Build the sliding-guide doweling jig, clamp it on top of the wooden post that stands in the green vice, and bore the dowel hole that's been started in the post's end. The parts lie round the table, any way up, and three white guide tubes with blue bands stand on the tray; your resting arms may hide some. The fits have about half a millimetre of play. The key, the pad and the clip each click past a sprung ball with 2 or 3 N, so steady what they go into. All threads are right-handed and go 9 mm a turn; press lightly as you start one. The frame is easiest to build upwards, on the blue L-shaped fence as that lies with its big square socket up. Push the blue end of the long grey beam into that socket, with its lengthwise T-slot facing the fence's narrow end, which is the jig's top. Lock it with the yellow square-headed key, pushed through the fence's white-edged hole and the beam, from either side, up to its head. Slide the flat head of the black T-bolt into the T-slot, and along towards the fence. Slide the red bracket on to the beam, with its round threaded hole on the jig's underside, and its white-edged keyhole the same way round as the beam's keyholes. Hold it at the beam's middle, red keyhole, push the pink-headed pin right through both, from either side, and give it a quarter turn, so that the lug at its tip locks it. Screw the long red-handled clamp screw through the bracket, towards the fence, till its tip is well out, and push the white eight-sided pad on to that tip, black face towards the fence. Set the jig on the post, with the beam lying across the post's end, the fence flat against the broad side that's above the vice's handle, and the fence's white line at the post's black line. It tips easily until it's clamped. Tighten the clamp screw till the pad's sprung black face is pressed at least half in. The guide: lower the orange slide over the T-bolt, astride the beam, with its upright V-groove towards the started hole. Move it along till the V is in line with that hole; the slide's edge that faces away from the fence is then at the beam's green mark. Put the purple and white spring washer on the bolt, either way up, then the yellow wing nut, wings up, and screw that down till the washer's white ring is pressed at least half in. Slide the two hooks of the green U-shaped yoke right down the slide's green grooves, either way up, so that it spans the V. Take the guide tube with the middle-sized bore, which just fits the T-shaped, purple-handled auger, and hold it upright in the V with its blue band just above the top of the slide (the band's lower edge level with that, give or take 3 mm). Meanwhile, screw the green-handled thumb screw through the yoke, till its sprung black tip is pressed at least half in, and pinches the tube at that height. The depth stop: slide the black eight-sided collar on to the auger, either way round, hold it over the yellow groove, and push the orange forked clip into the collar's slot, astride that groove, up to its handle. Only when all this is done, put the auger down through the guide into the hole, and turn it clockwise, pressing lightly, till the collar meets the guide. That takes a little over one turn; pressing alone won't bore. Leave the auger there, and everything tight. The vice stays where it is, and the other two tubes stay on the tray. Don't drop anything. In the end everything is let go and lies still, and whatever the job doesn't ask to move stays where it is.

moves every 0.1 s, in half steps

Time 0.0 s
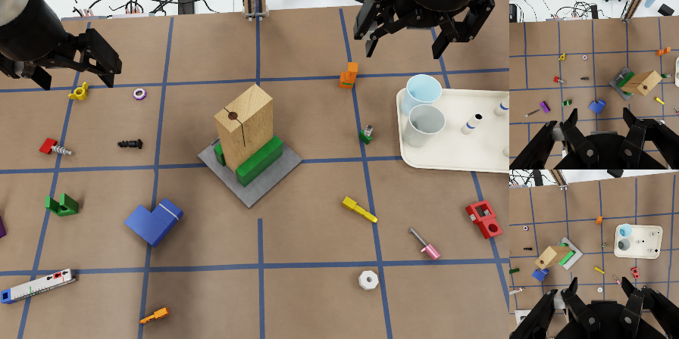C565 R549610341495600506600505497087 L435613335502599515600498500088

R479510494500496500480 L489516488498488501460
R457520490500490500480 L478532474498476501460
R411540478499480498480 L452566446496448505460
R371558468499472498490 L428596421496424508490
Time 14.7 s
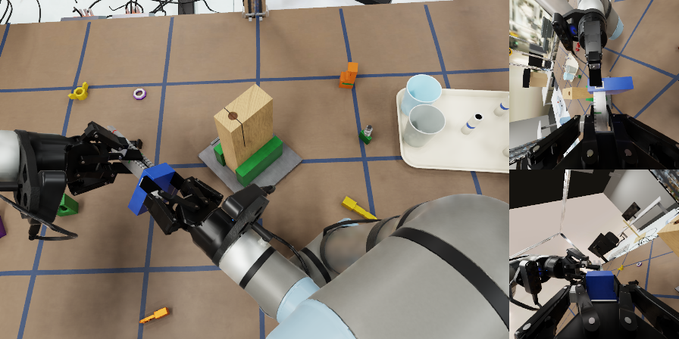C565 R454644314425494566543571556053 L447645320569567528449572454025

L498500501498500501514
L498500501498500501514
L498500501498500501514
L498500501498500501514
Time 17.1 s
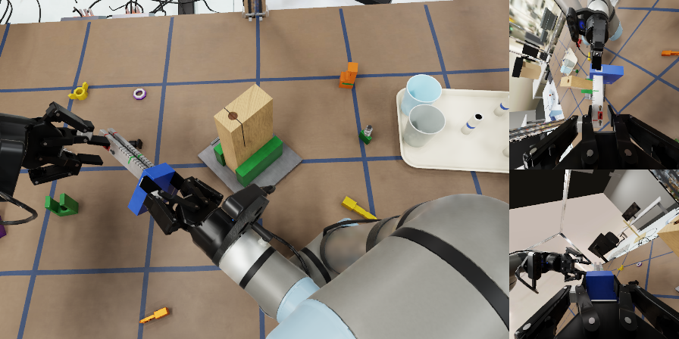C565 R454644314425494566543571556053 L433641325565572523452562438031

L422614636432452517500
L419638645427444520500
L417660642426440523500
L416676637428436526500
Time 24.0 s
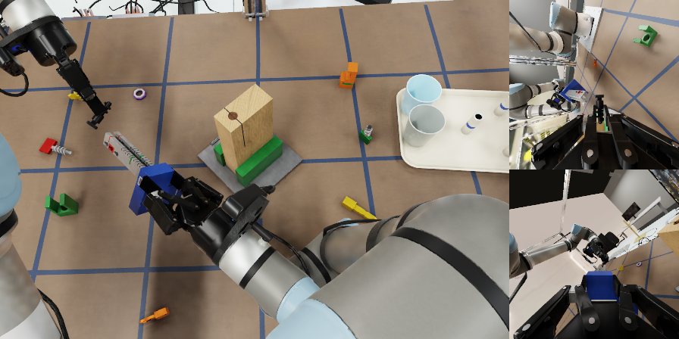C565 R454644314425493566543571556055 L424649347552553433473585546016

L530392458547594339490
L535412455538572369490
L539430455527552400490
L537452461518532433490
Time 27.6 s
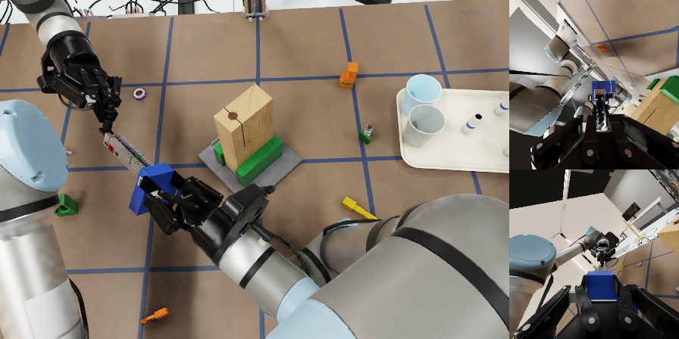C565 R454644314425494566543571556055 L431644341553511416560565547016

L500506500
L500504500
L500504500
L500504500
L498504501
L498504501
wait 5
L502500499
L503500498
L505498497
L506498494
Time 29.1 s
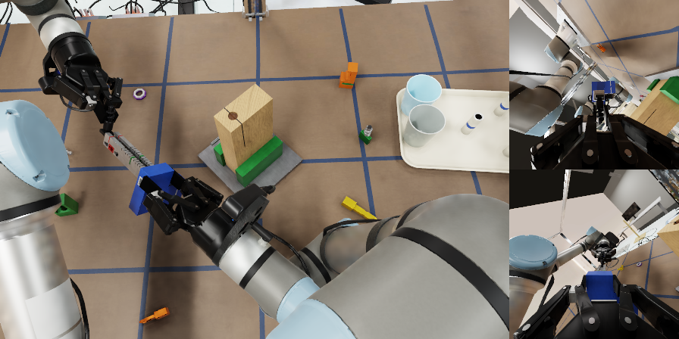C565 R454644314425494566543571556055 L431645341553510416560565546016

L507498493
L506496494
L507496496
L508496494
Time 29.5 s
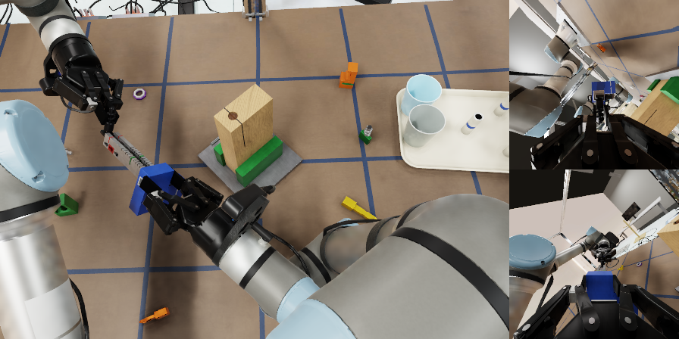C565 R454644314425494566543571556055 L432645340553511416560565546016

L500500500
hold
hold
hold
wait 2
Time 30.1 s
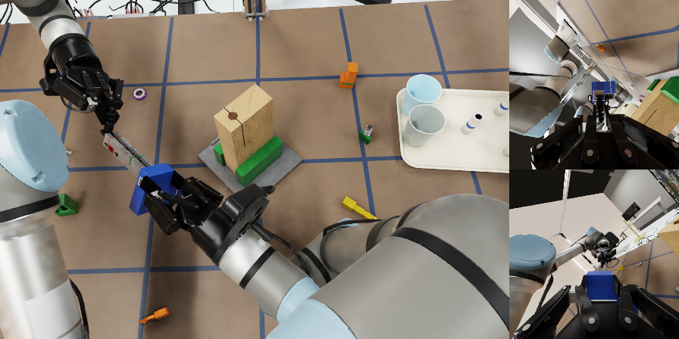C565 R454644314425494566543571556055 L432645340553511416560565546016

hold
L498498501
L497498502
L498498501
hold
L501498497
L502498496
L504498495
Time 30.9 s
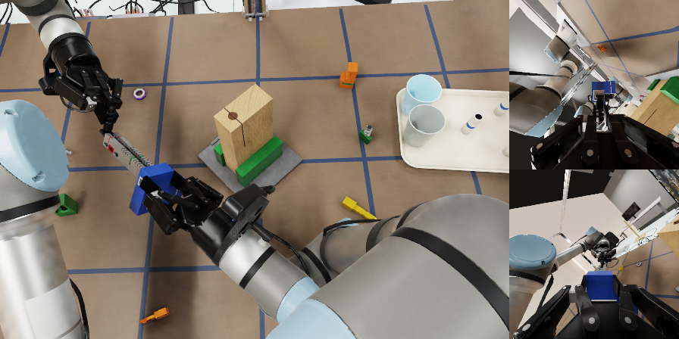C565 R454644314425494566543571556055 L432645340553511416560565546016

L506498494
L506496494
L506496494
L508496494
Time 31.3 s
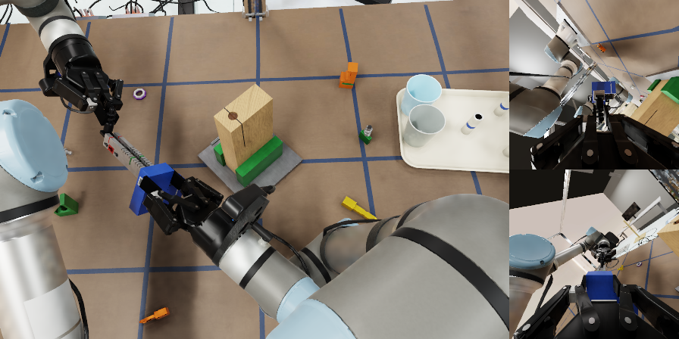C565 R454644314425494566543571556055 L432645340553511416560565546016

L508496494
L500500500
hold
hold
hold
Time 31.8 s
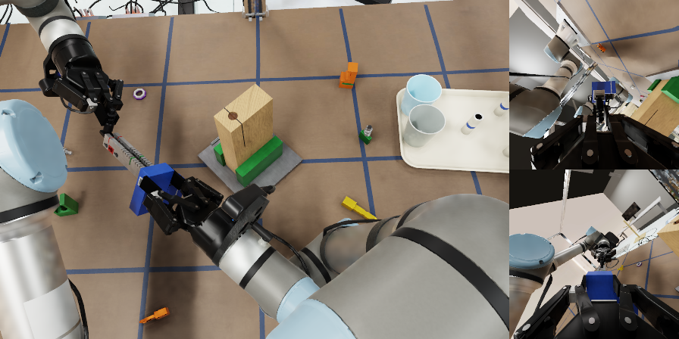C565 R454644314425494566543571556055 L432645340553511416560565546016

hold
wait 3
L498498501499498498490
L498498504
L498498504
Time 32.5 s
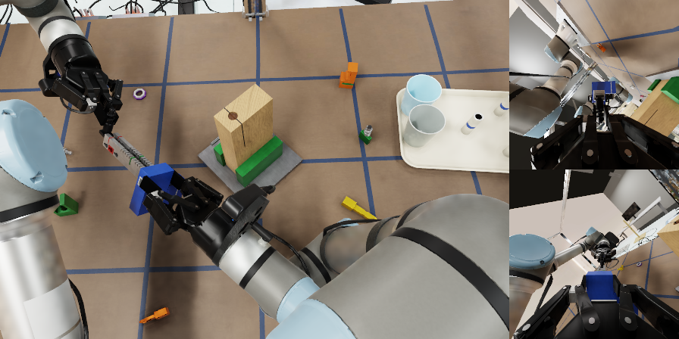C565 R454644314425494566543571556055 L431645340553510416560565546016

L498498504
hold
hold
hold
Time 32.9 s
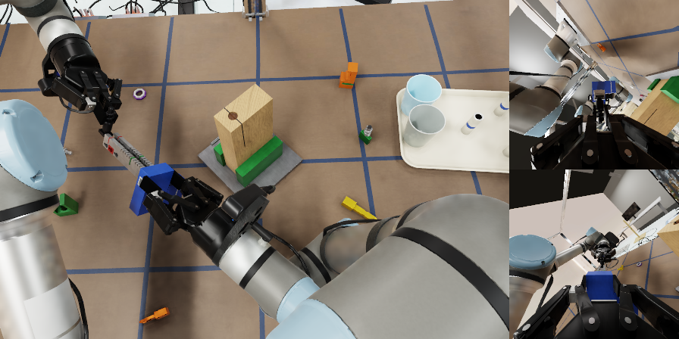C565 R454644314425494566543571556055 L431644340554510416560565546016

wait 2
L502500499
L503500498
L505500497
L504500495
L506500494
L506498494
L506498494
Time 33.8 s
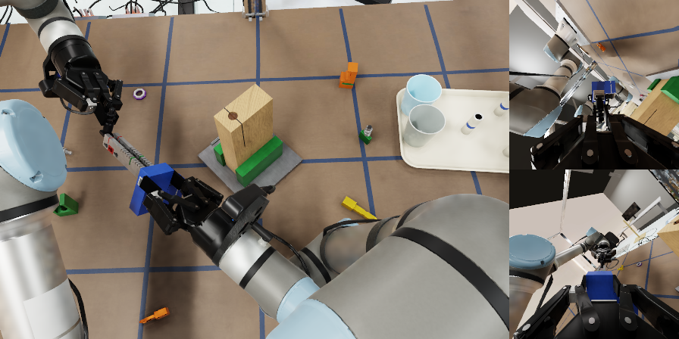C565 R454644314425494566543571556055 L432645340554510416560565546016

L507496496
L507496496
L508496494
L509496492
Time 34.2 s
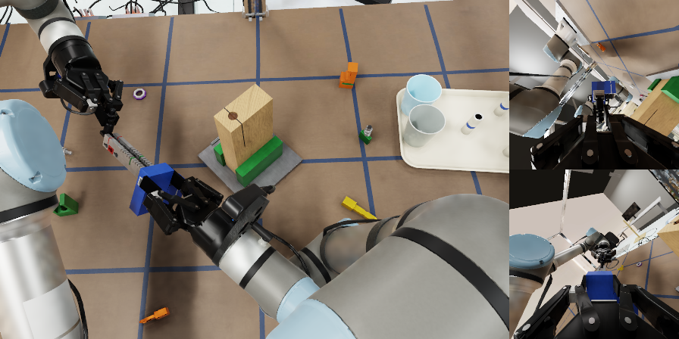C565 R454644314425493566543571556055 L432645339554510416560565546016

L500500500
L500500500
hold
hold
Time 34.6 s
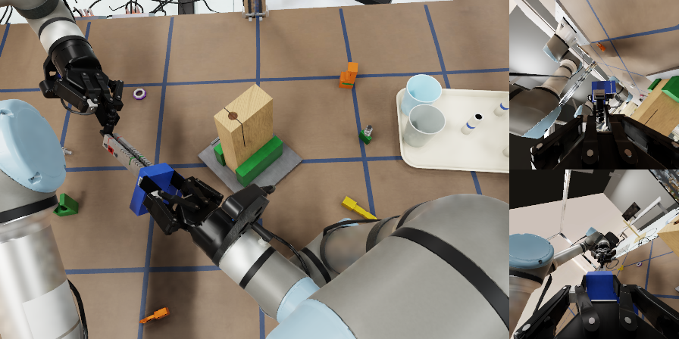C565 R454644314425493566543571556055 L432645339554510416560565547016

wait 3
L499500498
L498498497
L499498496
hold
L502498496
L502496496
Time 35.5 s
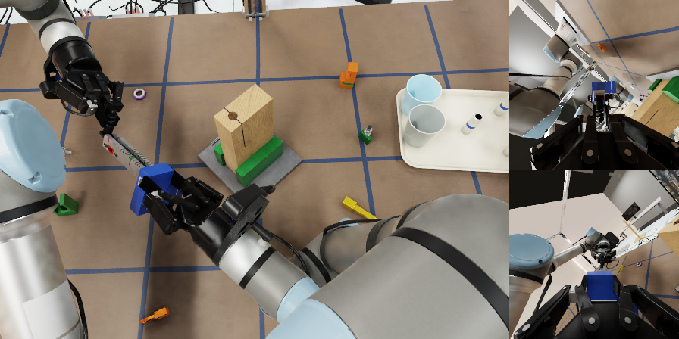C565 R454644314425493566543571556055 L432645339554510416560565546016

L502496496
L505496497
L507496496
L507496496
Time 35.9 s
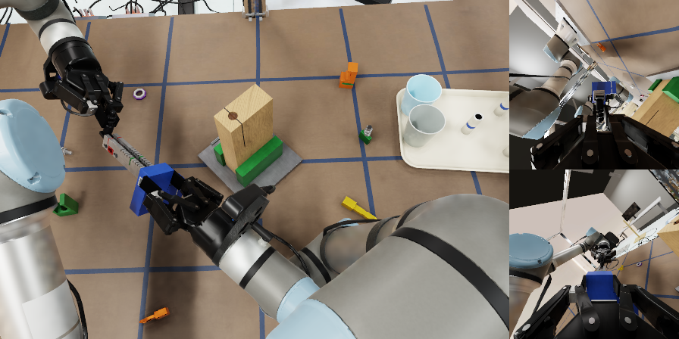C565 R454644314425494566543571556055 L432645339554510416560565546016

L508496494
L510496493
L500500500
L500500500
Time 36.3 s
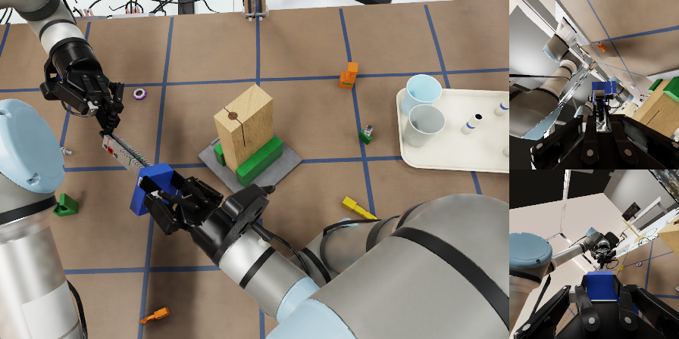C565 R454644314425494566543571556055 L432645338554510416560565546016

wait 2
L495500503
L491502508497498499490
L489502512488490493490
L487500513481482489490
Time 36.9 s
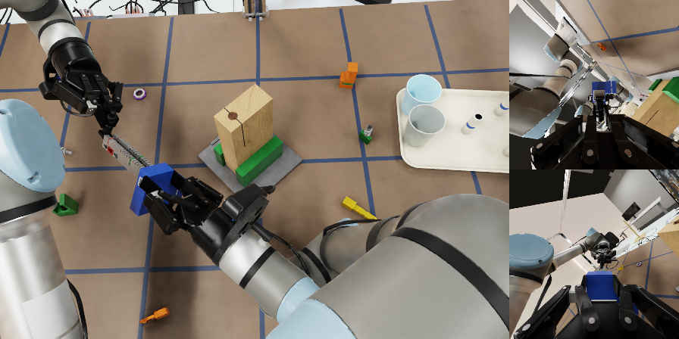C565 R454644314425494566543571556055 L432645339555508417560565546016

L490500514476476485490
L490498514475472483490
L493498512478476486490
L494500509481480489490
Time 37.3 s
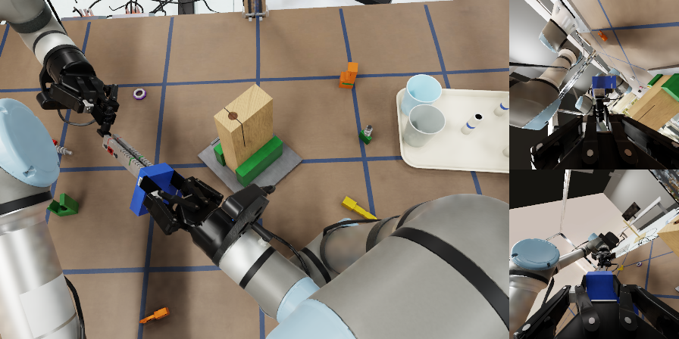C565 R454644314425494566543571556055 L430645341563497423559566546016

L496500505487488492490
L498500504492492496490
L498500501496496498490
hold
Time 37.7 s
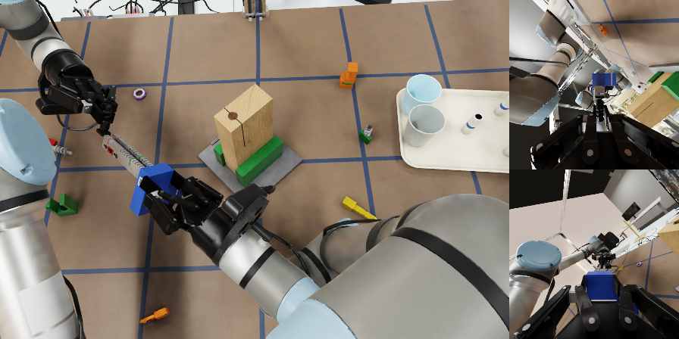C565 R454644314425494566543571556055 L430645341566492425559566545016

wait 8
L502498499
L503498498
L503498498
L506498498
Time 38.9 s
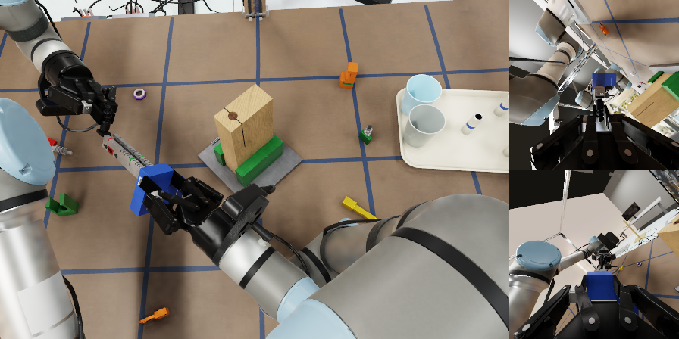C565 R454644314425494566543571556055 L430645341567492426559567545016

L505498497
L507498496
L507498496
L508498494
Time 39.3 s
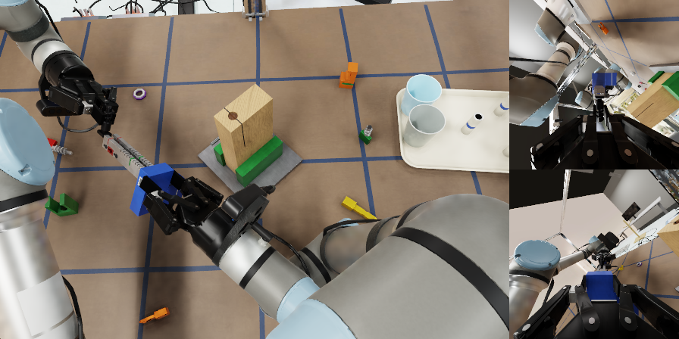C565 R454644314425494566543571556055 L430645341567492426559567545016

L507498496
L507498496
L507498496
L505498497
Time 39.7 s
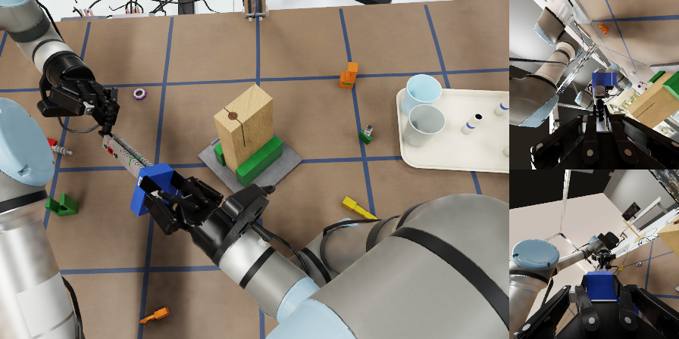C565 R454644314425494566543571556055 L431645340567492426559567545016

L505498497
L507498496
L505498497
L507498496
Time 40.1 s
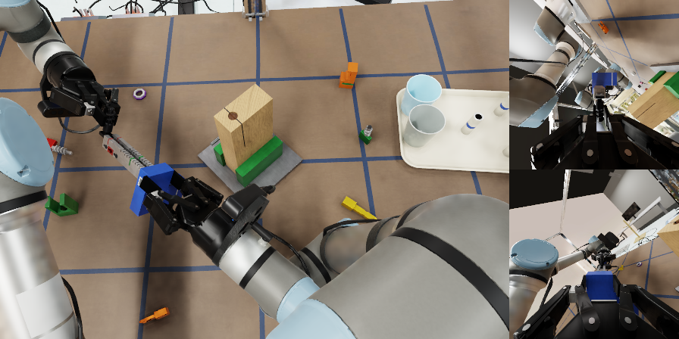C565 R454644314425494566543571556055 L432644340567492426559567545016

L507498496
L505498497
L505498497
L507498496
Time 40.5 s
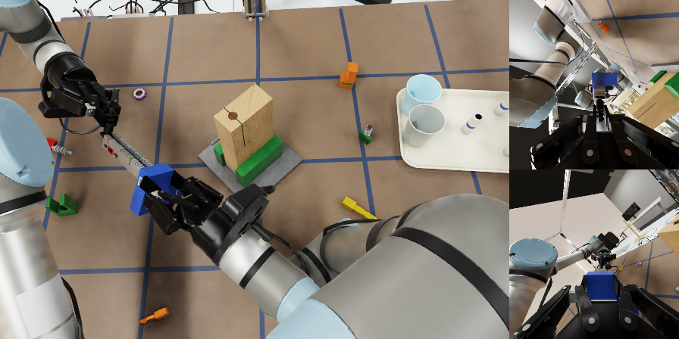C565 R454644314425494566543571556055 L432644339567492426559567545016

L505498497
L507498496
L507498496
L505500497
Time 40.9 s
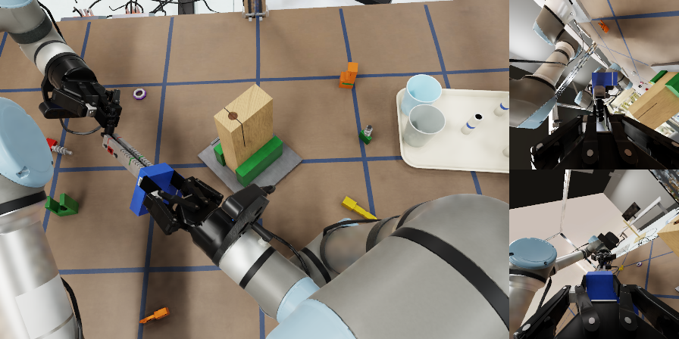C565 R454644314425494566543571556055 L433644339567492426559567545016

L505500497
L507498496
L507498496
L507498496
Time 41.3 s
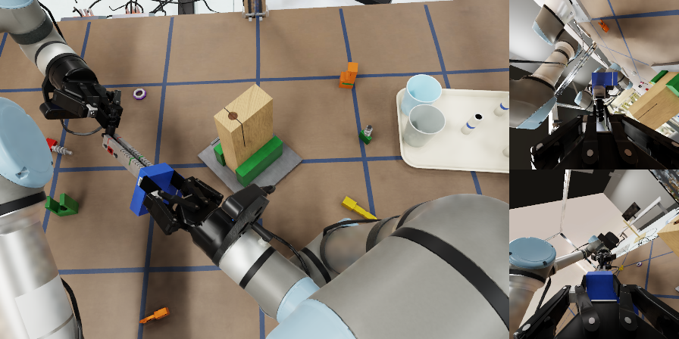C565 R454644314425494566543571556055 L433644338567492426559567545016

L507498496
L507498496
L507498496
L505498497
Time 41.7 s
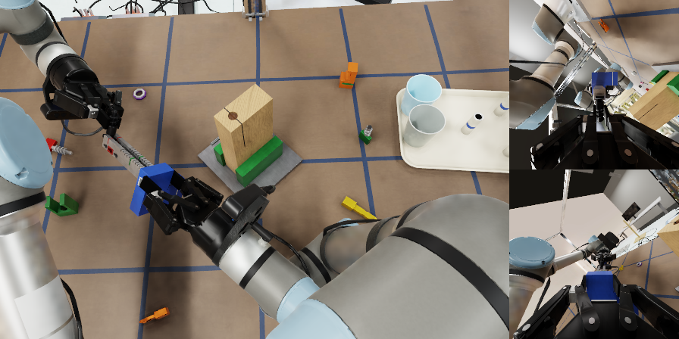C565 R454644314425494566543571556055 L434644338567492426559567545016

L503498498
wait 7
L502500499
L502500496
L504500495
L506500494
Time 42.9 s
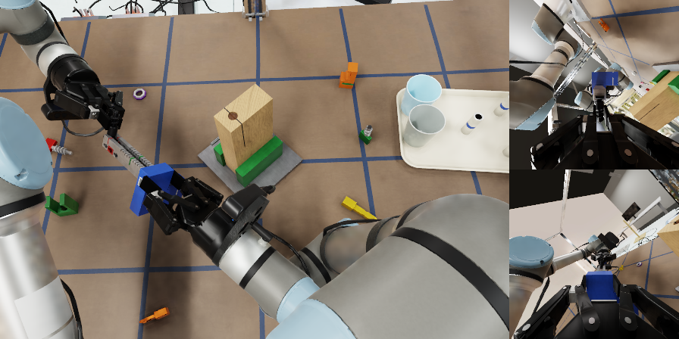C565 R454644314425494566543571556055 L434644337566492426559567545016

L506500494
L507500496
L507500496
L507500496
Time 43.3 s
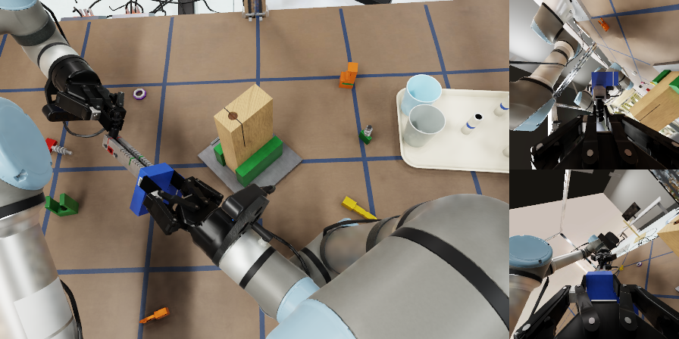C565 R454644314425494566543571556055 L435644337566492426559567545016

L506500494
L506498494
L506498494
L506498494
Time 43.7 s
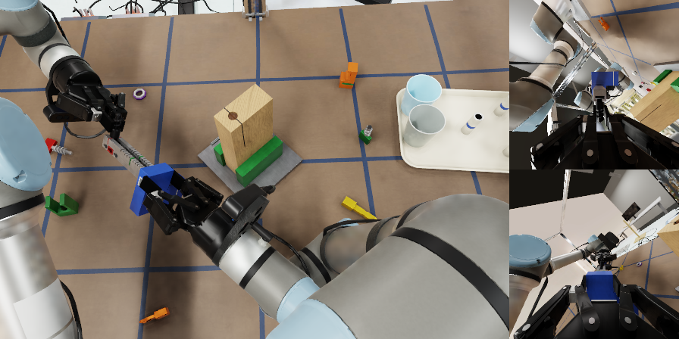C565 R454644314425494566543571556055 L436643336566492426559567545016

L506498494
L507500496
L507500496
L507500496
